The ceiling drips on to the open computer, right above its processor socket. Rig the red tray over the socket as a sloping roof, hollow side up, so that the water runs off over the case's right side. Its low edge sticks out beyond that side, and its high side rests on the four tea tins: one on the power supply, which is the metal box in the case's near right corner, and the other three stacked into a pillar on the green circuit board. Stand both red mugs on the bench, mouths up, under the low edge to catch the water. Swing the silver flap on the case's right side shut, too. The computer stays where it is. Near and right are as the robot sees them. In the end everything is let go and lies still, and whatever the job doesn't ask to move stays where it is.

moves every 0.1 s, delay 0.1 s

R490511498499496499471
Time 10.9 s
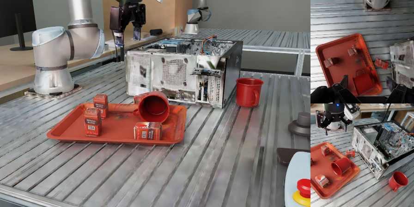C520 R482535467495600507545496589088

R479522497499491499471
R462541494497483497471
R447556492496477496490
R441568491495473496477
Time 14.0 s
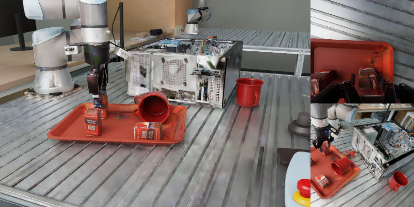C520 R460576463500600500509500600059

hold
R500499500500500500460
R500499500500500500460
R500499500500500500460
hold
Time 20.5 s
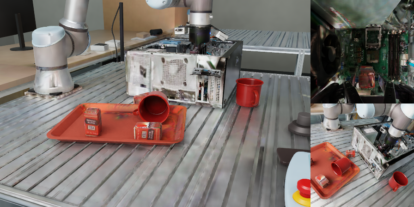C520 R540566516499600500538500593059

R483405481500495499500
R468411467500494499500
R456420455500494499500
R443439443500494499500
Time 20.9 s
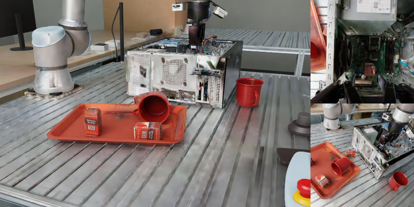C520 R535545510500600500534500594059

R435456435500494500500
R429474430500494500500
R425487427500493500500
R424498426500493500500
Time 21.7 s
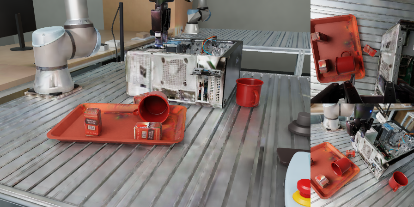C520 R502536475500600500524500597059

R425524426500494500500
R426528427500494500500
R426532427500493499500
R427537429500493499500
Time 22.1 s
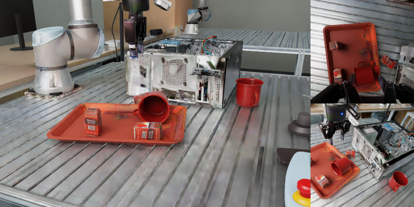C520 R482543455500600500518500598059

R428542430500493500500
R434548436500494500500
R440553441500494500500
R456551457500495500500
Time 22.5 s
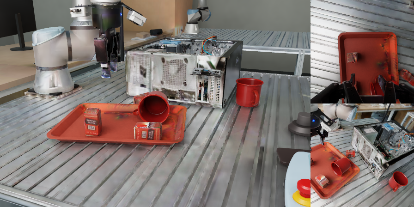C520 R467553440500600500514500599059

R469549471500496500500
R482536483
R491523491
R496513496
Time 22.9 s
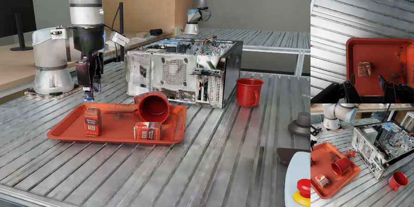C520 R460564433500600500511500599059

R498506498
R499503500
hold
hold
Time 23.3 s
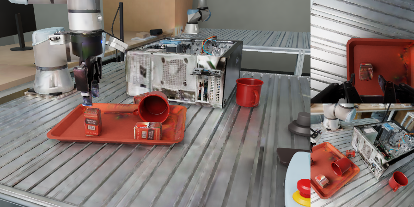C520 R460565433500600500511500599059

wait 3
R500511500500499500500
R499523500500498500500
R499533500
R499540500
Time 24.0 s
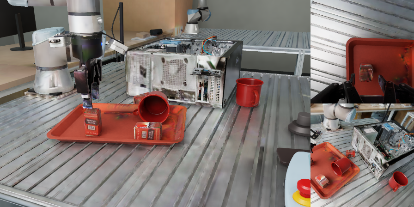C520 R460569433500600500509500600059

R500532500
R500522500
R500513500
R500506500
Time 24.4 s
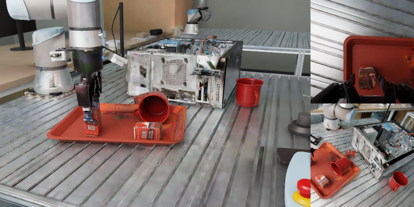C520 R460576433500600500509500600059

R500503500
hold
hold
hold
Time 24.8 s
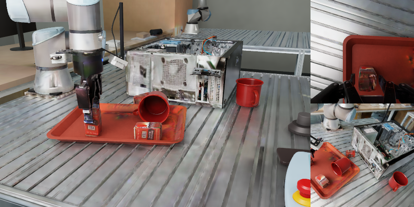C520 R460576433500600500509500600059

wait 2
R500500500500500500460
R500499500500500500460
R500499500500500500460
hold
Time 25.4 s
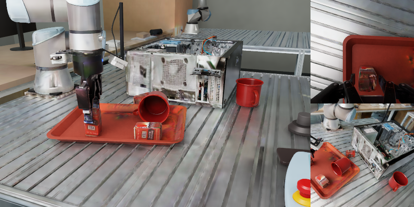C520 R460576433500600500509500600045

R500500500500500500460
R500499500500500500463
R500499500500500500463
R500499500500500500463
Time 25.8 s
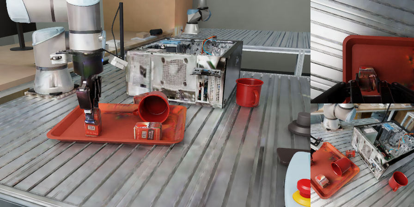C520 R460576433500600500509500600038

hold
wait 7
R501487500
R501474501
R512457513500502500490
